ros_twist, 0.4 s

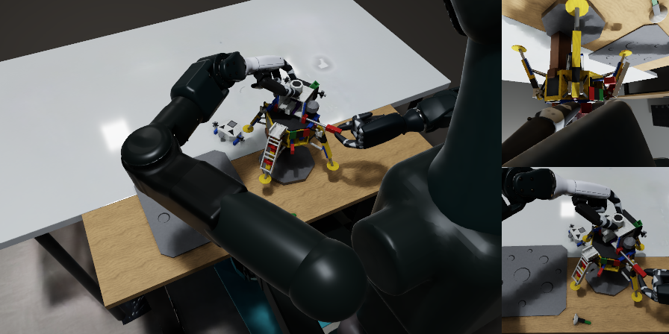R 365 -96 207, 68 55 -48, -62 78 1, 11, tips -32 66 213, -23 95 206, -28 67 143, -46 80 131, -69 89 130. L 472 -46 276, -30 -74 -60, 90 -43 7, 28, tips 7 69 218, 1 117 214, 16 73 153, 34 84 140, 58 94 142. Camera -140 383 901, 56 -28 -78, -45 -89 0

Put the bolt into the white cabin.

right_twist: {linear: {x: 0.018, y: 0.012, z: 0.000}, angular: {x: 0.00, y: 0.00, z: 0.00}}
right_gripper: {position: 0.000}
right_thumb: {thumb_x: 0.000, thumb_y: 0.000, thumb_z: 0.000}
right_index: {index_x: 0.000, index_y: 0.000, index_z: 0.000}
right_middle: {middle_x: 0.000, middle_y: 0.000, middle_z: 0.000}
right_ring: {ring_x: 0.000, ring_y: 0.000, ring_z: 0.000}
right_little: {little_x: 0.000, little_y: 0.000, little_z: 0.000}
left_twist: {linear: {x: -0.001, y: 0.001, z: -0.002}, angular: {x: 0.00, y: 0.00, z: 0.00}}
left_gripper: {position: 0.000}
left_thumb: {thumb_x: 0.000, thumb_y: 0.000, thumb_z: 0.000}
left_index: {index_x: 0.000, index_y: 0.000, index_z: 0.000}
left_middle: {middle_x: 0.000, middle_y: 0.000, middle_z: 0.000}
left_ring: {ring_x: 0.000, ring_y: 0.000, ring_z: 0.000}
left_little: {little_x: 0.000, little_y: 0.000, little_z: 0.000}
